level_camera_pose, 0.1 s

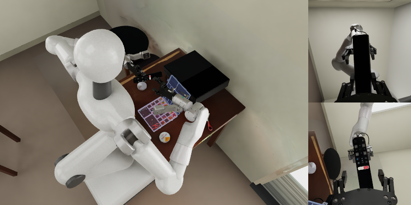R 6 931 654, -73 11 67, 3 -98 19, 70. L -59 941 715, 64 -17 -75, -8 -99 15, 37. Camera 1284, 0 86 51, 100 0 0
R502733414427511567503402519070 L485735429564483425492401515037

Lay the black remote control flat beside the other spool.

R501732417427516566492401515071 L485735429564483425492401515022
